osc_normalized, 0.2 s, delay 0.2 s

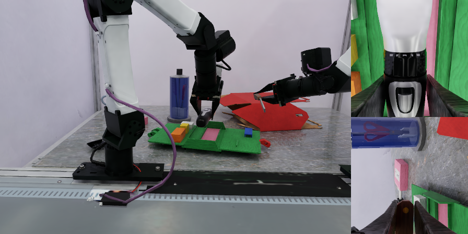R 321 -88 139, 81 53 -27, -15 -26 -95, 15. L 233 93 95, 48 -11 -87, -23 -97 -1, 34. Camera -551 157 300, 96 4 -26, 4 -100 0

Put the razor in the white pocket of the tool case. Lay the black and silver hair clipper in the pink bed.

[0.015, 0.022, 0.026, 0.079, -0.024, -0.002, 1.00, 0.001, -0.002, 0.003, -0.003, 0.001, -0.001, 1.00]
